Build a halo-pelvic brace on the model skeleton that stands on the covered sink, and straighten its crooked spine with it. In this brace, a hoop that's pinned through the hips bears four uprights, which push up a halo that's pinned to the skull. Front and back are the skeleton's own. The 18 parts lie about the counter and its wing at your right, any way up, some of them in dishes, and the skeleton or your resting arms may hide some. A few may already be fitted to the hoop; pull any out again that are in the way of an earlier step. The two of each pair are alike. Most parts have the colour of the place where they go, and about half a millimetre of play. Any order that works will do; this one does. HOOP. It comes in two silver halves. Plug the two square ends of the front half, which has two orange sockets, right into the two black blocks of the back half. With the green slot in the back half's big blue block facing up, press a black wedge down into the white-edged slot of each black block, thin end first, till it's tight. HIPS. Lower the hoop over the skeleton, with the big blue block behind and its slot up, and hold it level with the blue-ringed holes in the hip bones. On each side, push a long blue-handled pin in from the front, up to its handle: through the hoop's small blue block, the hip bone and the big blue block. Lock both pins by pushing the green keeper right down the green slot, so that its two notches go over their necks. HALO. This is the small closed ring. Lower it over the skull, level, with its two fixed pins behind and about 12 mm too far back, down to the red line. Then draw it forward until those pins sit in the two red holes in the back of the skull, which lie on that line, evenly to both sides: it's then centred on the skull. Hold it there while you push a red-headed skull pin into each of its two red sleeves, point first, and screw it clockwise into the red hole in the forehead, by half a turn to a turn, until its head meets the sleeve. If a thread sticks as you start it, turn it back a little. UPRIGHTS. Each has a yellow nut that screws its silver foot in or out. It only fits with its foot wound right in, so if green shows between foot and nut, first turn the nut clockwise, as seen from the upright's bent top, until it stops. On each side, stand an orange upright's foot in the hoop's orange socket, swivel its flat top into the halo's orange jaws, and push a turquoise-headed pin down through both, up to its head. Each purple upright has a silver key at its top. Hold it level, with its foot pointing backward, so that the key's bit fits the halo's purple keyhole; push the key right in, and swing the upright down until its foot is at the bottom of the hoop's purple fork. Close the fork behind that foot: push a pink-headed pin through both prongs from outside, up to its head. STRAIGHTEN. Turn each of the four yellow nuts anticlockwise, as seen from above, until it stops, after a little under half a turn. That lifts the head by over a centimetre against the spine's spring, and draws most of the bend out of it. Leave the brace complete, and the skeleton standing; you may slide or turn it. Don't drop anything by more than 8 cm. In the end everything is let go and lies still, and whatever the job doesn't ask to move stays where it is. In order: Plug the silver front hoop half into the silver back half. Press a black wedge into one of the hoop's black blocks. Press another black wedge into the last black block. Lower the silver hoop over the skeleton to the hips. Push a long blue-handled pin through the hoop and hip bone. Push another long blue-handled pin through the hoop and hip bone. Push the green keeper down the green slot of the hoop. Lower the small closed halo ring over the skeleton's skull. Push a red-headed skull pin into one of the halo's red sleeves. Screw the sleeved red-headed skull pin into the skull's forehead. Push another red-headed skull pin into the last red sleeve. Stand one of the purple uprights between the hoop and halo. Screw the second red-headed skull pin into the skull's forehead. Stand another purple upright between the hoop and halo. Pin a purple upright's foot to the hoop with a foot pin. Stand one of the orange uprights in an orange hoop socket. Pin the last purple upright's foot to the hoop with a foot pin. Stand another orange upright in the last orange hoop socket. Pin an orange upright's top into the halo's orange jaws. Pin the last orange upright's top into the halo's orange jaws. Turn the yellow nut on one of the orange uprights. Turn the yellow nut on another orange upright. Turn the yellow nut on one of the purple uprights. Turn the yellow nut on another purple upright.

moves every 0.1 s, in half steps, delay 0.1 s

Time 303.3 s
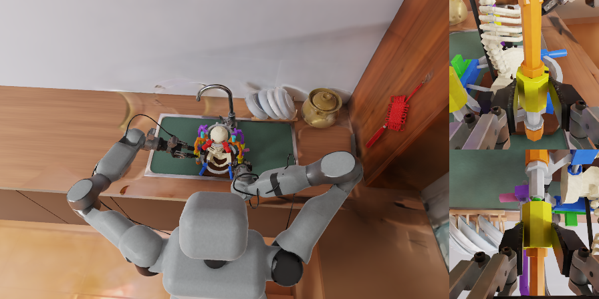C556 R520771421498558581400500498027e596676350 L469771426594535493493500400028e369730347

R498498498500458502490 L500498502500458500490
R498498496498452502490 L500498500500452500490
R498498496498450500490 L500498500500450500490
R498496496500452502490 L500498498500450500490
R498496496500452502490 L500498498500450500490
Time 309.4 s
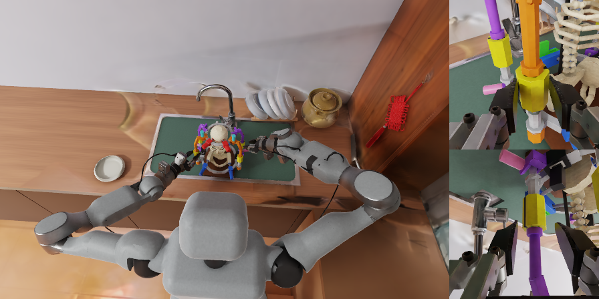C556 R527762435449570550429499429040e611672328 L468769428552534578583501444029e356726317

L502502498498482498490
L502502498498490500490
L502502500500494500490
L502502500500496500514
L502502500500498500512
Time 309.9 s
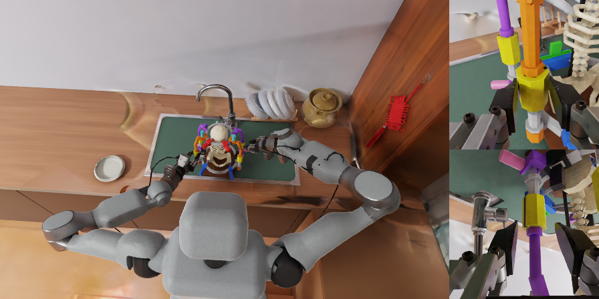C556 R527762435449570550429499429040e611672328 L468769428542534584589501455029e357731320

L502502500500500500510
hold
hold
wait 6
L493496488
L488492479
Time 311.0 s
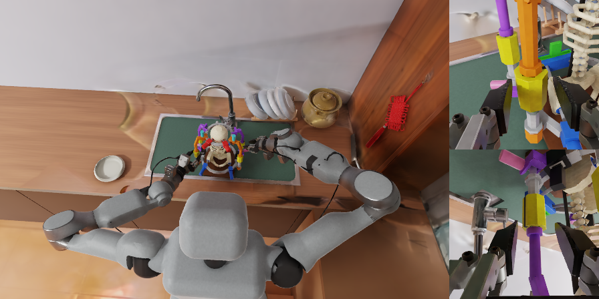C556 R527762435449570550429499429040e611672328 L468769428542534584589501455039e357731319

L483480459498506502500
L480472443496512504500
L480460445497522510500
L486452451495532512500
L484450473497536514500
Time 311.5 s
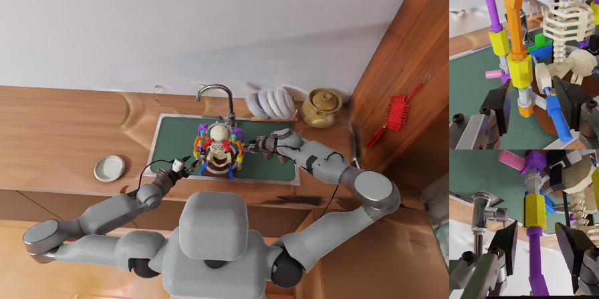C556 R527762435449570550429499429040e611672328 L465765416551540576583503444039e354718307

L483454487497536516500
L480462507497536518500
L482464521499538516500
L483470535499538514500
L483476539499536514500
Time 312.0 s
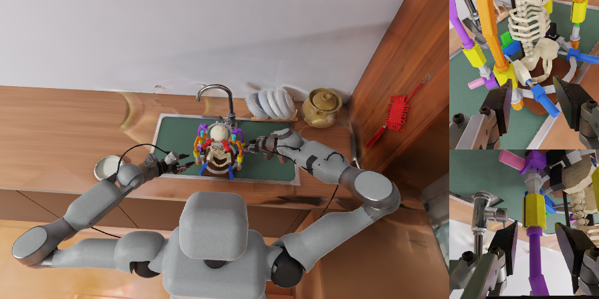C556 R527762435449570550429499429040e611672328 L463758412568553551555509417039e354715304

L485476547499536514500
L486478551497536514500
L490480561495534512500
L493482567495534512500e550544629
L497488568495532512500e560522628
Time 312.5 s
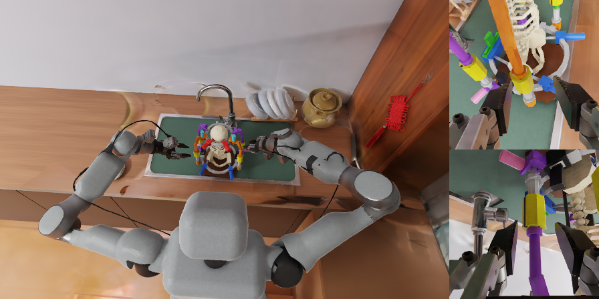C556 R527762435449570550429499429040e611672328 L460756422572565523521511403039e360727328

L501488572493528511500
L503496570493524511500
L503500570493522511500
L503502568493520511500e563416586
L505502568493518511500e566366575
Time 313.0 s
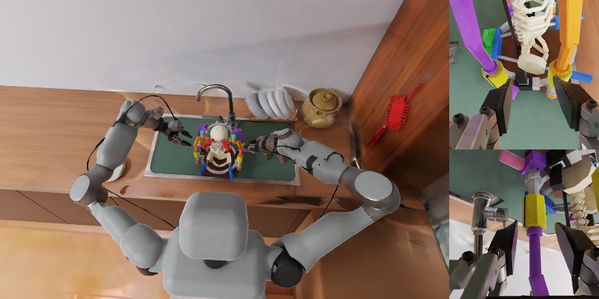C556 R527762435449570550429499429040e611672328 L462757437568573499493505400039e376725357

L496512556495512514500
L493520547497508514500
L500520532497506508500
L502520526497504508500
L497512516498502506500
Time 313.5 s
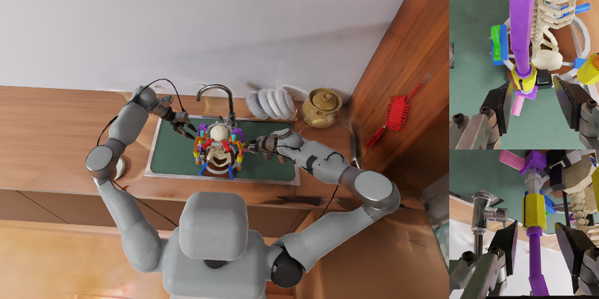C556 R527762435449570550429499429040e611672328 L466761447563577488481500402039e391704370

L495506510498502506500
L496498506e516476505
L494500504
L496496502
L500494500
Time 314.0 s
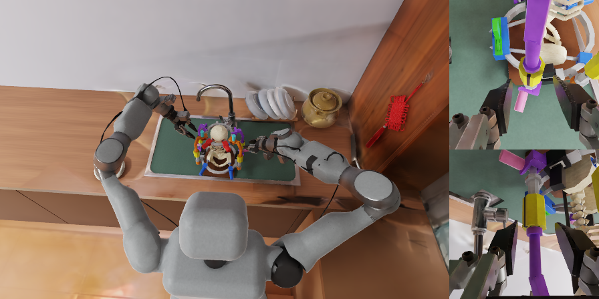C556 R527762435449570550429499429040e611672328 L465763449560579486480498402039e398698373

L500494500
L500496500
hold
hold
R494506506 L506506498
R491512511 L512512497
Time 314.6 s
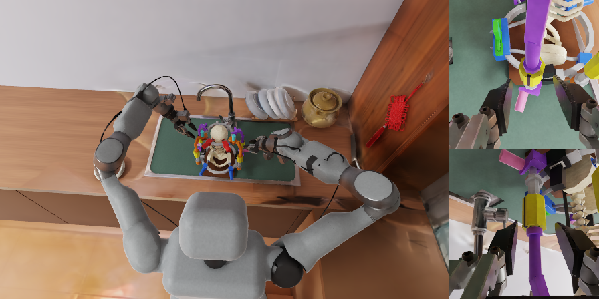C556 R527763435449570550429499429040e611672329 L465762449560579486480498402039e398698373

R483524517 L520526495502502500500
R480532522 L525538492
R481530517 L523538488
R487522515 L515530491
R493512511 L508520495e506492502
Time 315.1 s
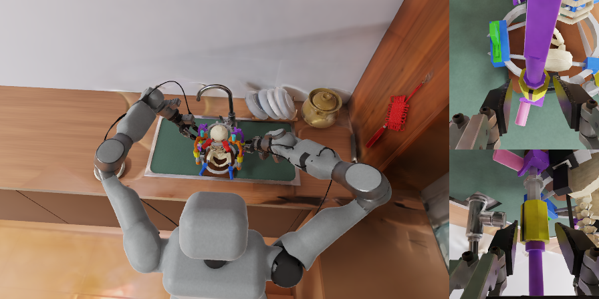C556 R523768439449570550430499429040e607673335 L471768448560579487479500402039e398699373

R494508506 L506516496e506488502
R498502504500502500475 L500508498500500502476
R500500502500500500475 L502502500500500500476
R500500500500500500482 L502500500500500500482
R500500500500500500487 L500500500500500500487
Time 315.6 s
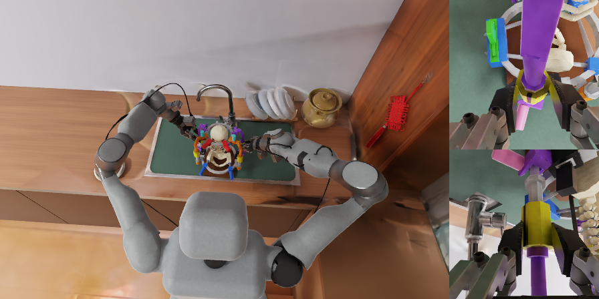C556 R522770441449570550429499429028e606674337 L472770447560579486479499402029e398698373

R500500500500500498487 L500500500500500500487
R500500500500500498487 L500500502500500500487
R500500500500492500490 L500500502500492500490
R500500498500482500490 L502500500500482500490
R500500500500466500490 L500500500502466500490
R500500500500454500490 L500500500502456500490
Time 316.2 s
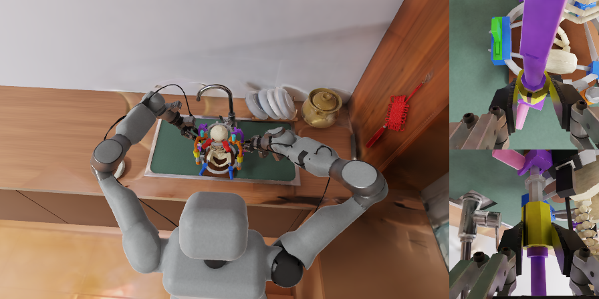C556 R522770440445571545437500422028e605674338 L472770448561579493489499401029e394697370

R500500500500448500490 L500500498500448502490
R500500500500446500490 L500500498500444502490
R500500502500448500490 L500500498502448502490
R500500502500450500490 L500500498502452502490
R500500502500462500490 L500500496502464502490
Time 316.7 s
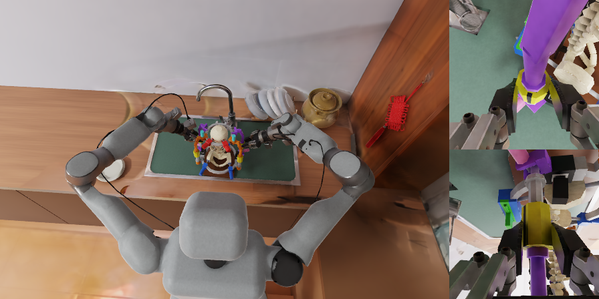C556 R522770439431571515480500402028e600678348 L472770449557579521537498407029e379695358

R500500502498472500490 L500500496502474500490
R500500502500482500490 L500502496500484500490
R500500502500490500490 L500502498500492500490e502478494
R498500500500496502514 L500500500500496500514e506476498
R498500500500498500512 L500500498500500502512
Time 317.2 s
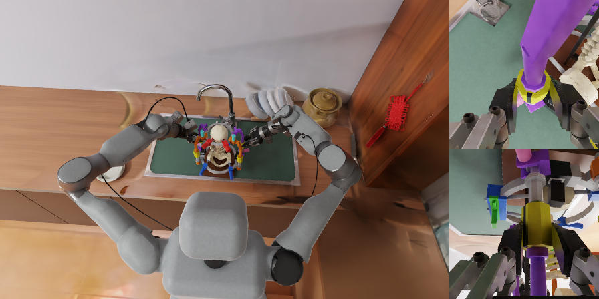C556 R521770439429571501498500400029e594682355 L471770449552579532554499416030e376695354

R500500500500500500510 L500502498500500500510
hold
hold
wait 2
R500500502500508500500 L500500500500508500500
R500500502500518500500 L500500500500518500500
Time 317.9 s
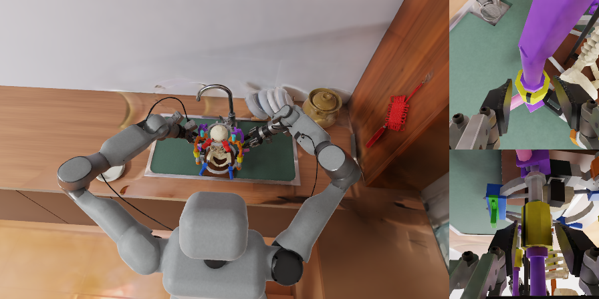C556 R521770440429570502498500400040e595681354 L472770448552579531552499415040e377693354

R500500498500532500500 L498500504500532500500
R500500496500544500500 L498500504500542500500e539478533
R497500490498550500500 L494502506500550500500e549486544
R495498490498552500500 L490502507500554502500
R493498490500550500500 L493504511500550502500
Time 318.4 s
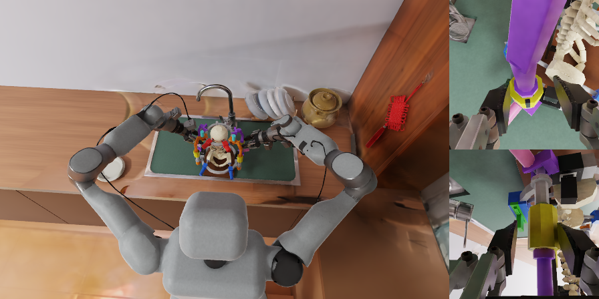C556 R522770442435570528461500408040e602677344 L473769446561578510517499401040e384691361

R493498488500548500500 L493506513500548502500
R491498489498536500500 L495504510500536502500
R491498489498526500500 L495502512502524500500e541526533
R496500494500516500500 L497500508502516500500e524518520
R496500494500508500500 L500502506500508500500
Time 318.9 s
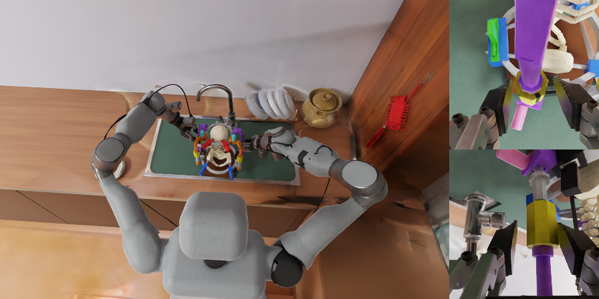C556 R522770441449571549431499428040e606674338 L471770447560579488482499402040e397695372

R498500498500504500474 L502500504500504500475
R498498498500500500474 L502502502500502500475
R500500498500500500482 L502502500500500500482
R500500500500500500488 L502500500500500500487
R500498500500500500488 L502500500500500500487
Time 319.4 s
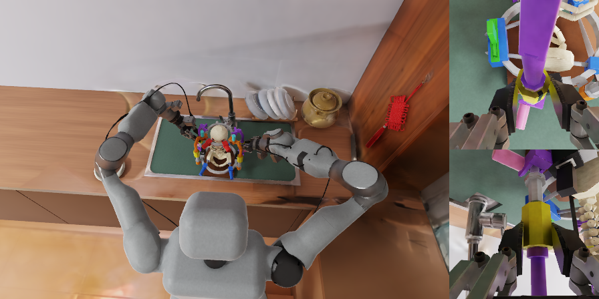C556 R522770441450571550429499430028e606674337 L471770448560579487479499402029e399696373

R500500500500500500488 L502500500500500500487
R500500500500490500490 L502500500500492500490
R500500500500482500490 L502500500500482500490
R500500500500468500490 L502500500500468500490
R498500500500454500490 L500500500500454500490
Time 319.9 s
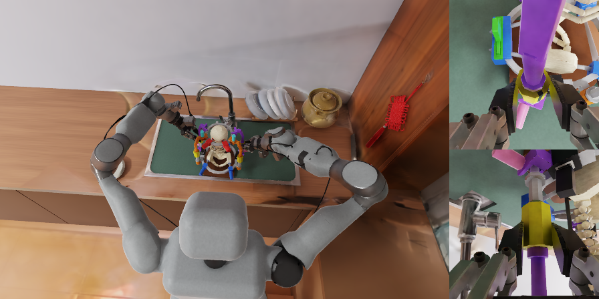C556 R522770440445571544437500423028e606675338 L472770448561579493489499401029e395695370

R498500502500448502490 L500500498502448500490
R500500502500446502490 L500500498502446502490
R500500502500448500490 L500500498502448502490
R500500502500450500490 L500500498502450502490
R500500502500460500490 L500500498502462502490
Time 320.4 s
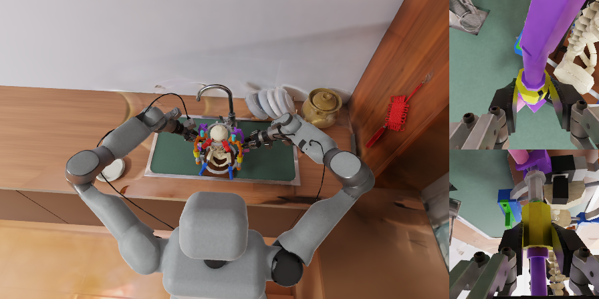C556 R522770439431571515479500402028e600678347 L472770449557579522537499407029e380692358

R500500504500472500490 L500500496502474502490
R500500504500484500490 L502500496500484500490
R500500504500490502490 L502500498500492500490e506474496
R498500502500496502514 L500500498500498500514e508474497
R498500502500498500513 L500500498500500502512
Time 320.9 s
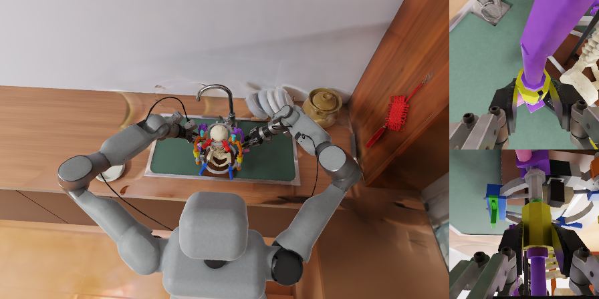C556 R521770439429570501499499400029e594682355 L471770449552579532554499416030e377692354

R498500502500500500510 L500500498500500500509
hold
hold
hold
hold
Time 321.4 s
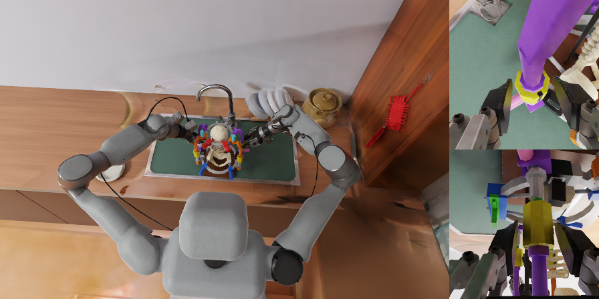C556 R521770439429570501499500400039e594682355 L472770448551579532554500416039e377691354

R500500500500508500500 L500498500500508500500
R500500500500518500500 L500498500500518500500
R502498496500532500500 L496500504500532500500
R500500496500542500500 L496500504500542500500e538484531
R497498492500550500500 L494504506500548500500e547494545
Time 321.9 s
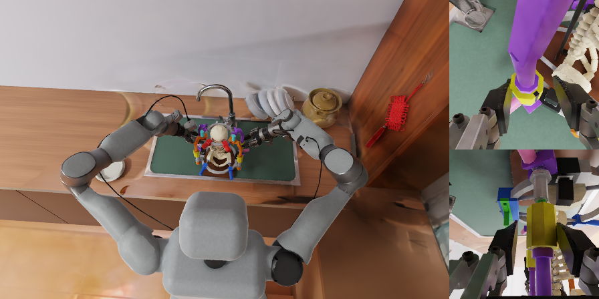C556 R522770441430570514480500402040e598679350 L472769447558579522537499407039e380690357

R497498490498554500500 L492506507500554502500
R495498490500550500500e523474454 L495504510500552500500
R493498490500548500500e513480465 L497506510500548500500
R495498488500536500500 L497506510500536502500
R495500488498524500500 L497506510500526502500
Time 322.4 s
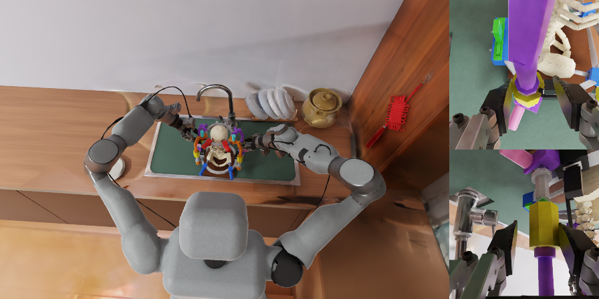C556 R522770442444570545437500422040e605674339 L472770446561579493490499401039e394691369

R496498494498516500500 L499502510502516500500e526520522
R496498496500508500500 L499504508502508500500
R498498496502502500475 L500502504500502500476
R498498498500500500475 L502502502500500500476
R500496500500500500482 L502502500500500500483
